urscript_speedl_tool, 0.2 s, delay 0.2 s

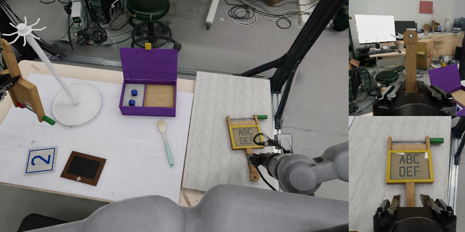R 294 813 264, -2 90 44, 100 0 5, 42. L -475 545 422, 48 22 85, 87 0 -50, 22. Camera 872, 0 88 47, 100 0 0

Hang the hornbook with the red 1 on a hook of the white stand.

speedl(in_tool([0.000, 0.000, 0.000, 0.00, 0.00, 0.00]), a=5) # right
rq_move(132) # right
speedl(in_tool([-0.007, 0.000, 0.066, 0.01, 0.44, 0.00]), a=5) # left
rq_move(255) # left
